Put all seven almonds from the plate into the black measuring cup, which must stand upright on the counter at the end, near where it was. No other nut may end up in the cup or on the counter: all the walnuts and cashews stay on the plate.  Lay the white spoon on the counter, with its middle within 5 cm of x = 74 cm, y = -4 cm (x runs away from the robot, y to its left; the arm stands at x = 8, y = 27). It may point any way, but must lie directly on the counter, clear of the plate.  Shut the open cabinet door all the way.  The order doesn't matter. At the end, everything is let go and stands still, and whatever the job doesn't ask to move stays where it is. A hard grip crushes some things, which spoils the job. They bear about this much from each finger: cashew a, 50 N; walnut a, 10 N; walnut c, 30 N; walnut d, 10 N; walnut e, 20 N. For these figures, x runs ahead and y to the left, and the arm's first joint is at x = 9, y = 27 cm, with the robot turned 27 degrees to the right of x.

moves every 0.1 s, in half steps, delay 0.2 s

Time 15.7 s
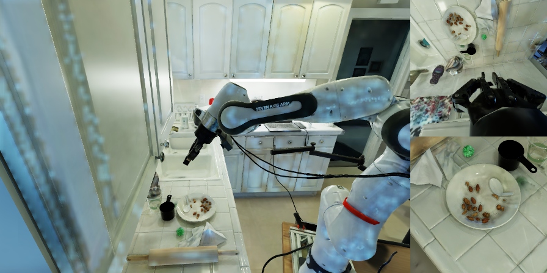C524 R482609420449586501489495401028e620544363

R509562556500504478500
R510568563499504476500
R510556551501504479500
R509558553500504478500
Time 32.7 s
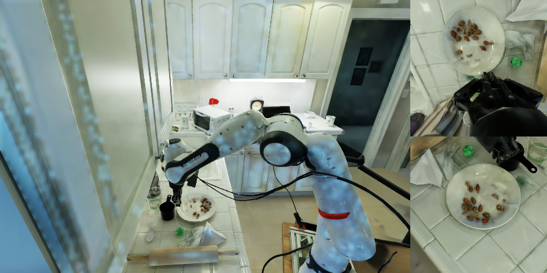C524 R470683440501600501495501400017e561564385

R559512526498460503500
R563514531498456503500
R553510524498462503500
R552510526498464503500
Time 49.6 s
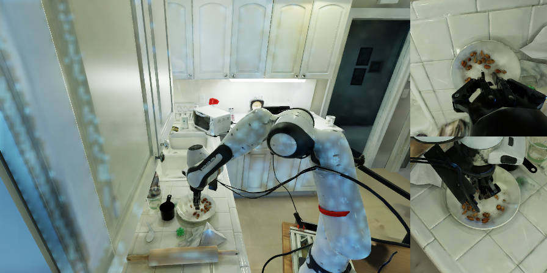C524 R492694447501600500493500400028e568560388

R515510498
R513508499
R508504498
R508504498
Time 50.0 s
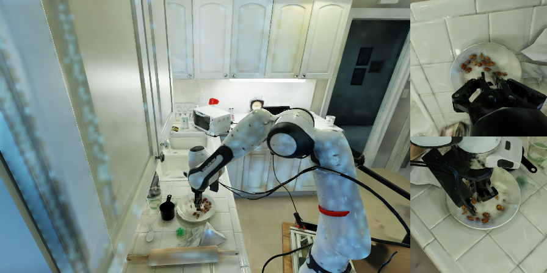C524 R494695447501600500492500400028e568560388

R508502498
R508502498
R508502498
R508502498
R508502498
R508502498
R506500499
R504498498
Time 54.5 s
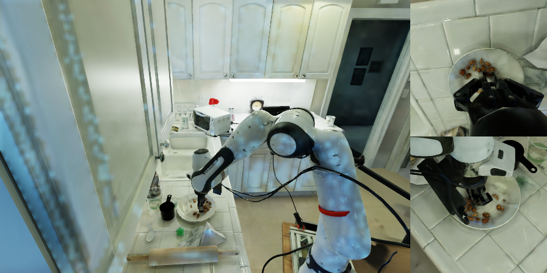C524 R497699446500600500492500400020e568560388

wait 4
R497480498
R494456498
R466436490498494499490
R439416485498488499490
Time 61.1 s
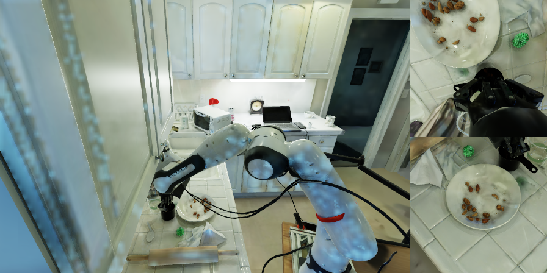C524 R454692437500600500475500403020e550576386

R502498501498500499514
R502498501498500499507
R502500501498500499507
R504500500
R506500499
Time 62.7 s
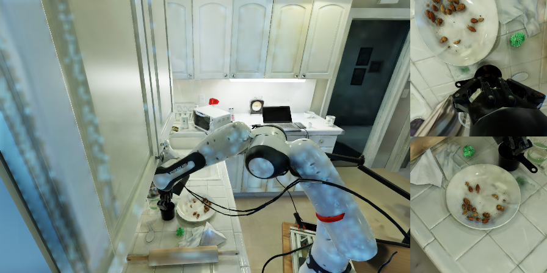C524 R454686437499600499475499403026e552574386

R590470503500460500500
R606492501501454498500
R606510501500452500500
R602522501502450504500
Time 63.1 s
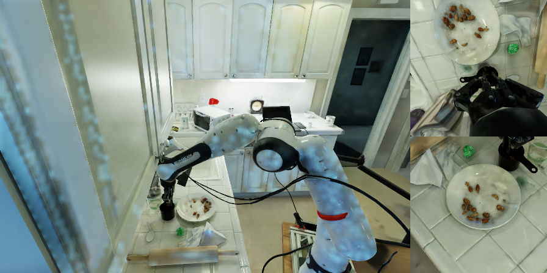C524 R461680438499600497492497400020e557568386

R597532500502450504500
R594536498504450505500
R570522495504464505500
R563518495504466505500
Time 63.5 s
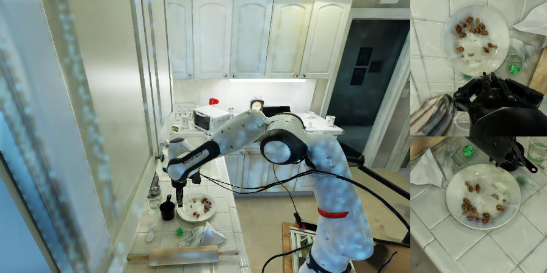C524 R473685440500600495517495402020e563564387

R555514495504468505500
R553514496504470505500
R544510497504478505500
R535510497504484505500
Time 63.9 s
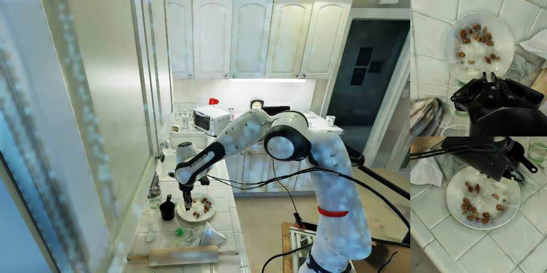C524 R480690440500600494533494406020e565562388

R527510496505488503500
R520510494505492503500
R518510495505494503500
R517510496505494503500
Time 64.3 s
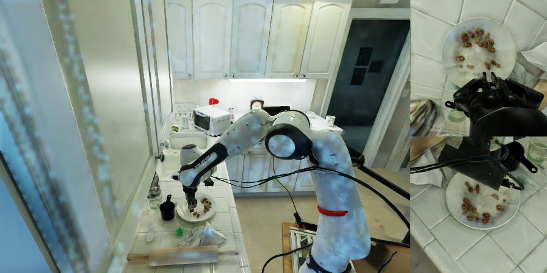C524 R483692440500600493538494408020e566562388

R517512499505494503500
R516512501505494503500
R512510500505496503500
R509506501505498503500
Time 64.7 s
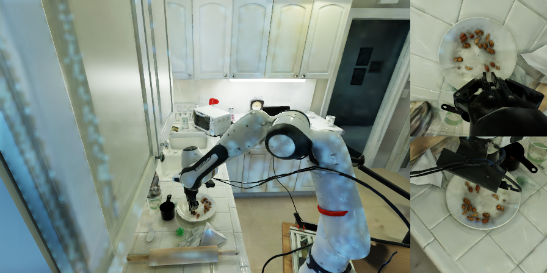C524 R485695439500600493541494409020e566562388

R506502502
R506502502
R506502502
R506502502
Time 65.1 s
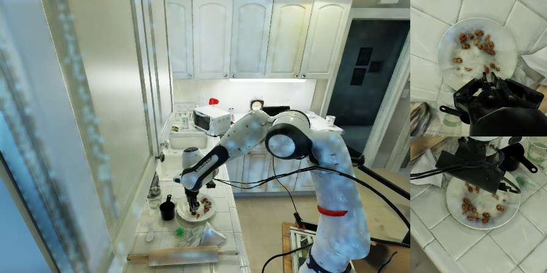C524 R485695439499600494542494409020e566562389

R506500502
R506500502
R506500502
R506498502
R506498502
R506498502
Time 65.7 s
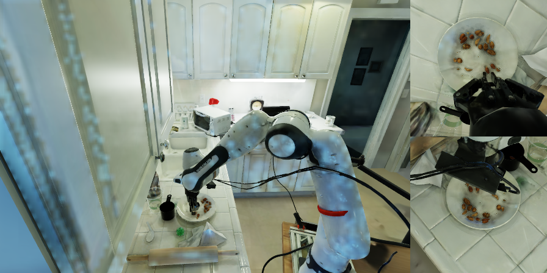C524 R485696439499600494542495409020e566562389

R506498502
R507496500
R506494499
R506494499
R504492498
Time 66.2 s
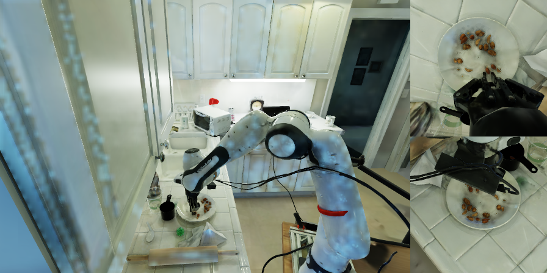C524 R486696439498600495542496409020e566562389

R504492500
R504492500
R504498500
R504504500
R504508500
R503514499
R502512501
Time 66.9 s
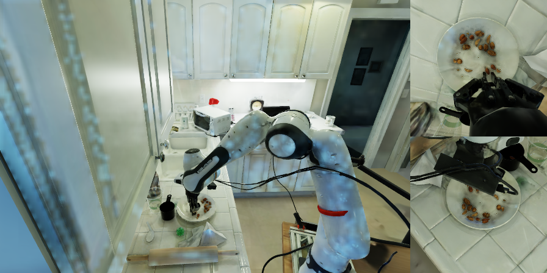C524 R486697439498600495542496409020e566561389

R499512502
R498512503
R498512503
R498510503
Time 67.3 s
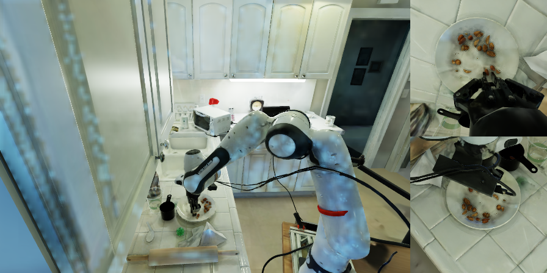C524 R486698439498600495542497409020e566562389

R498508503
R497506505
R497506505
R497506505
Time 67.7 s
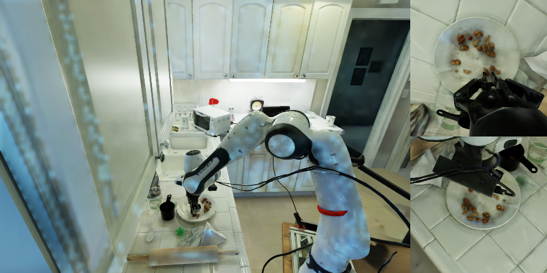C524 R487698439498600495542497409020e566562389

R498506503
R496504502
R496504502
R496502502
R497502505
R497502505
R497502505
R496502502
R496502502
R496502502
R496500502
R496500502500500500479
R496500502500500500479
R496500502500500500483
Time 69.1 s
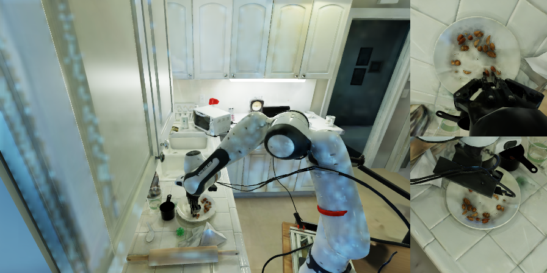C524 R487699439498600496542497409017e566562389

R496500502500500500492
R496500502500500500494
R496500502500500500494
R496500502500500500494
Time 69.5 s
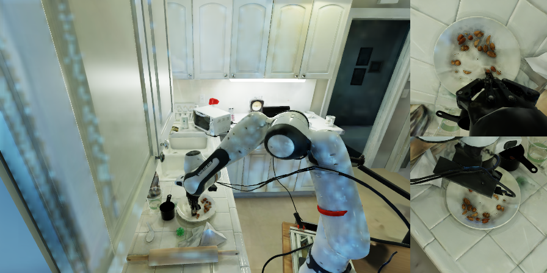C524 R486699439498600496542497409006e566562389

hold
hold
hold
hold
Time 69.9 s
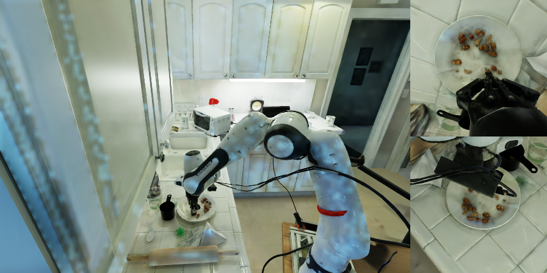C524 R486699439498600496542497409006e566562389

R500478500
R497454501
R477436499499516497494
R462422492499530497494
R445418489499544494494
R434422484500552493494
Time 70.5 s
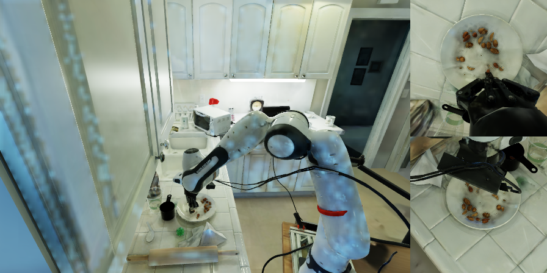C524 R482693441496600496538498408006e566562388

R429430485501556491494
R427438489503558492494
R420456492503558492494
R415470496503558492494
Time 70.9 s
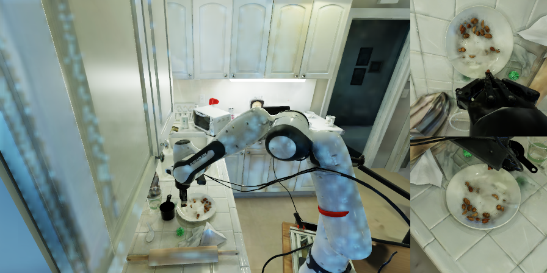C524 R472683439496600497518498402006e565562387

R414490497502558489494
R413504499502558489494
R438510501501542491494
R457522501503526492494
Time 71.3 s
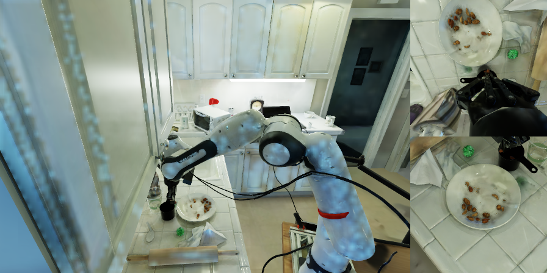C524 R460678438496600499491498400006e559566386

R476528501502516494494
R491536499500510493494
R499536497499508494494
R502534494500508496494
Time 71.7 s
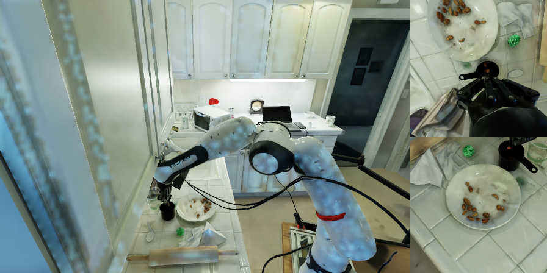C524 R453683438498600500479499402006e553573386

R502522494499508497494
R499516494501508498494
R497514493502506501494
R497514493502506501494
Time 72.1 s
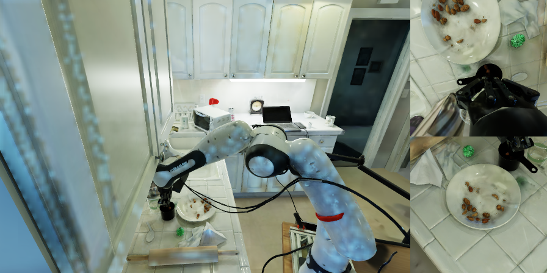C524 R454688438501600499478499402006e551575387

R500516493502506501494
R501518491500506500494
R504518490500506500494
R502514489500506500494
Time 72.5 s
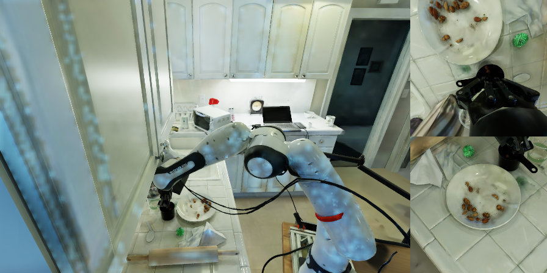C524 R453690438500600500478500402006e550576387

R502508489502506501494
R502502489501506503494
R502498489499506502494
R503498488500506500494
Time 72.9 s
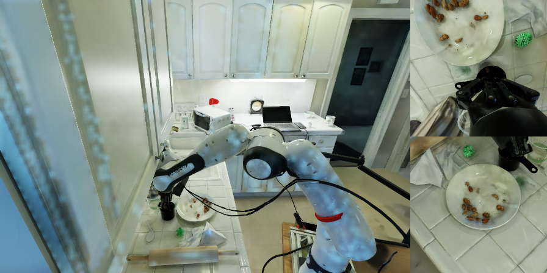C524 R453692439500600500478500402006e550577388

R503498488500506500494
R503498488500506500494
R503498488500506500494
R503498488500506500494
R503498488500506500494
R504496490
R504496493
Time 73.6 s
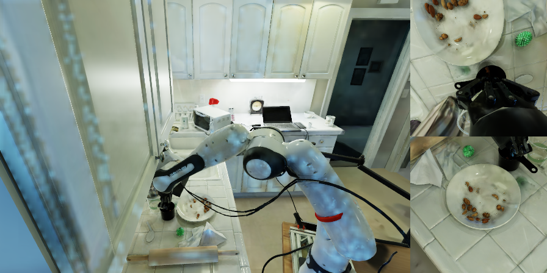C524 R453692438500600500478500403006e549577387

R505496496
R506496499
R506494499
R504494498
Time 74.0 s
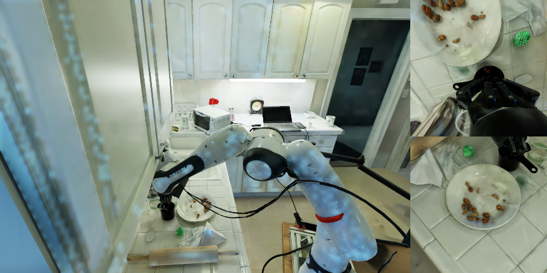C524 R453693437501600500476500403006e549577386

R504494498
R504494498
R504494498
R504494498
R504494498
R504494498
R504494498
R502496497
hold
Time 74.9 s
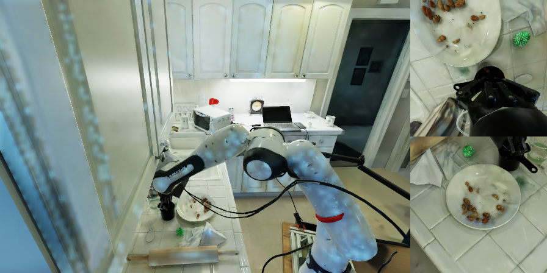C524 R454692437500600500476500403006e549577386

hold
hold
hold
hold
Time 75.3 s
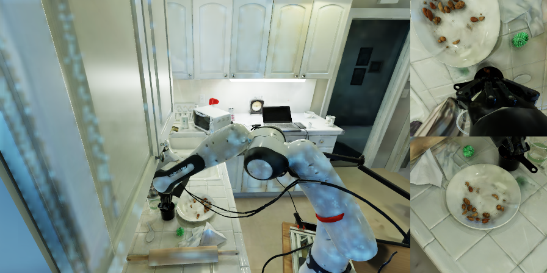C524 R454692437500600500476500403005e550576386

R499500502500500500514
R499500502500500500512
R499500502500500500511
hold
hold
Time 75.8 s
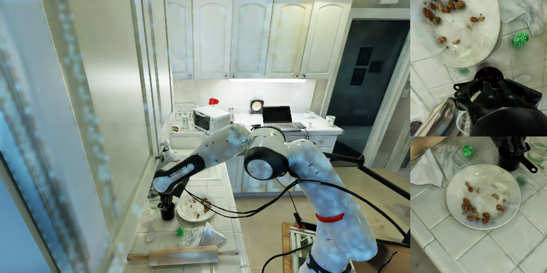C524 R454692437500600500476500403018e550576386

hold
hold
hold
hold
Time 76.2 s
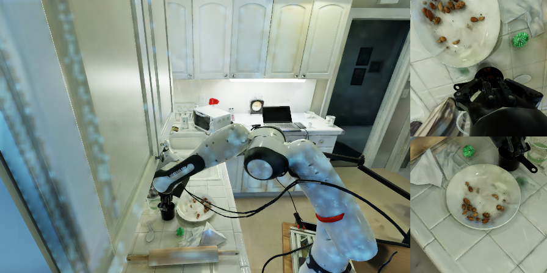C524 R454692437500600500476500403017e550576386

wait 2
R500476500
R503450499
R511426498
R522412495
R538430493498482496500
R548452492498466496500
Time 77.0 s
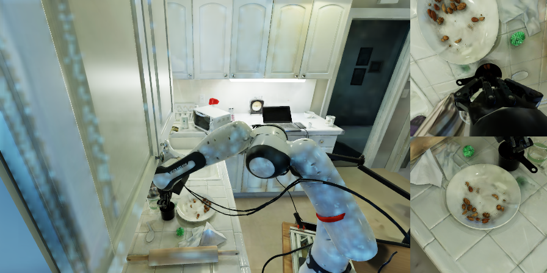C524 R453684438498600500476500403017e552573385

R558478494499452494500
R568494498499446494500
R568502501499442494500
R565502501499440497500
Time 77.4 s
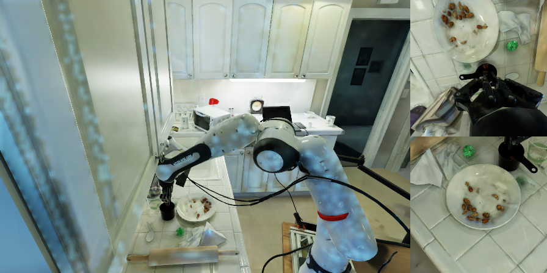C524 R458678437498600499491499400017e557568385

R561502501501440498500
R559502500500440500500
R558504499500440500500
R555506499500438500500
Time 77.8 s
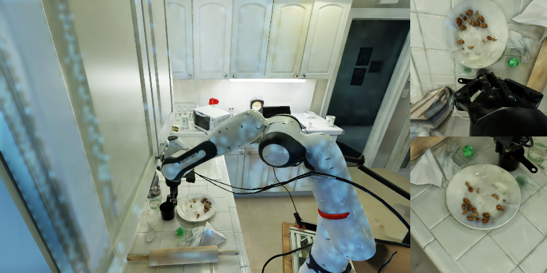C524 R466679438500600498518498402017e561565385

R554508501502438501500
R551512502502438501500
R551514502502440501500
R551516502502440501500
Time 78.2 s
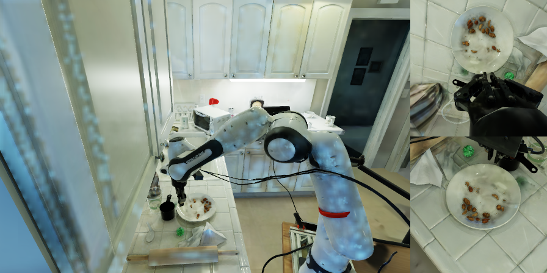C524 R473681438500600497544497410017e565562386

R549516501501438503500
R548516502501438503500
R548516502501438503500
R548516502502440501500
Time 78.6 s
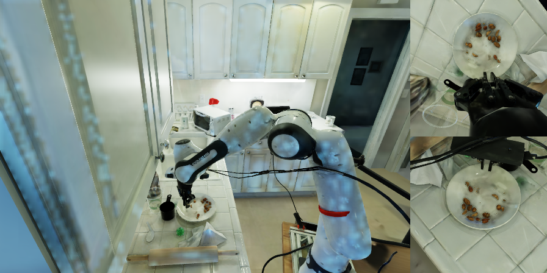C524 R480685438501600496566497425017e567560387

R548516502502440501500
R547516501502438501500
R544516502501438503500
R540516504501442503500
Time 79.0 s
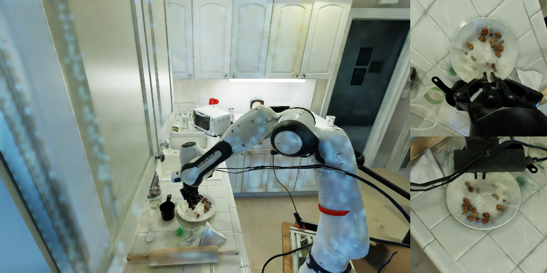C524 R486688439501600496584496445017e570559388

R531510503502454501500
R522510502502466501500
R512510500502476501500
R507510500503482502500
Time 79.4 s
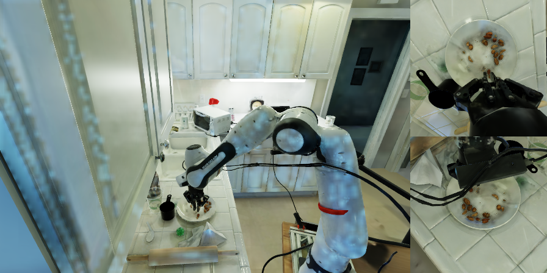C524 R491692439502600495593496464017e571558388

R506512502503484502500
R508514503502484501500
R507516504502484501500
R504514505502486501500
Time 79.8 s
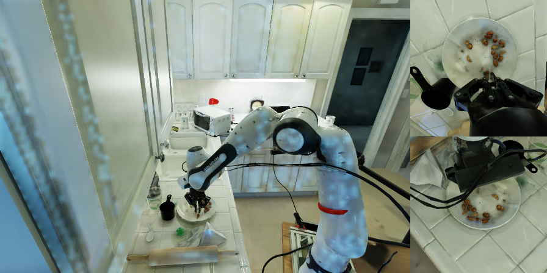C524 R493694438502600495595497468017e572558389

R501510506502488501500
R498508506502490501500
R496506507502490501500
R496504507502490501500
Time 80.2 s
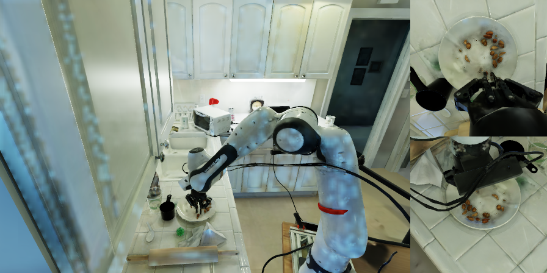C524 R494695438502600495595497470017e572558389

R496504507502490501500
R496504507502490501500
R496504507502490501500
R496504507502492501500
R496504507502492501500
R497504505502492501500
R497504505502492501500
R497504505502492501500
R497504505502492501500
R497510505502492501500
R497514505501492498500
R498520503
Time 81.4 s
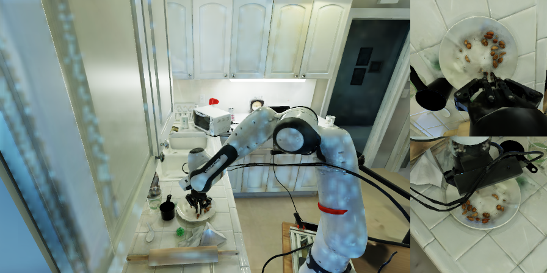C524 R493695439501600496596498472017e572558389

R496524502
R495520504
R495516504
R494514506
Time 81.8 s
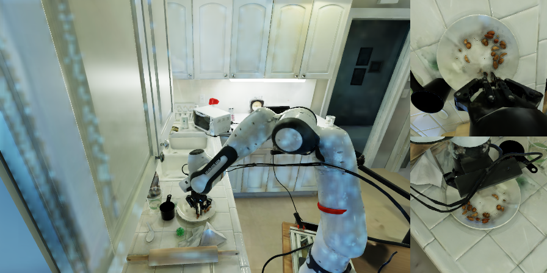C524 R494697438502600496596497473017e571559390

R494510506
R494508506
R494508506
R494506506
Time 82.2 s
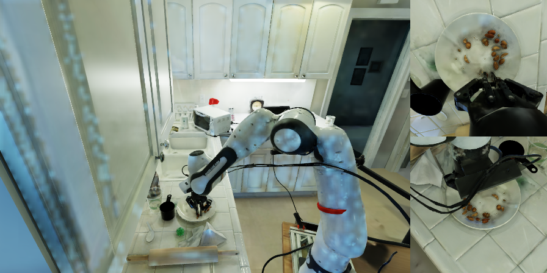C524 R494698438502600496596497473017e571559390

R494504506
R494502506
R492502505
R492502505
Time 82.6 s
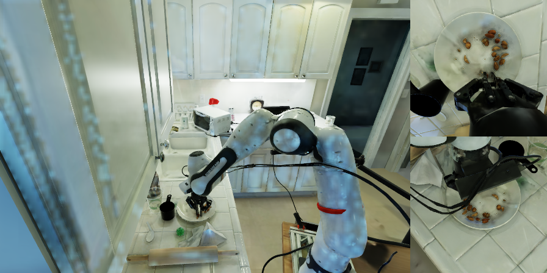C524 R494699438502600496596497473017e570560390

R495502504
R496502502
hold
hold
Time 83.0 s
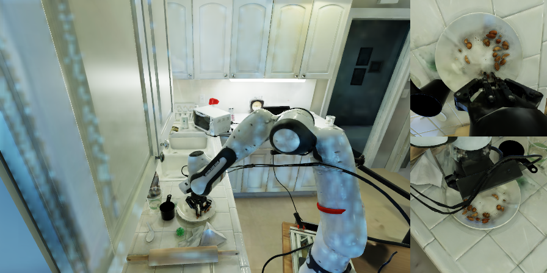C524 R493699439502600496597497474017e570560391

hold
hold
hold
hold
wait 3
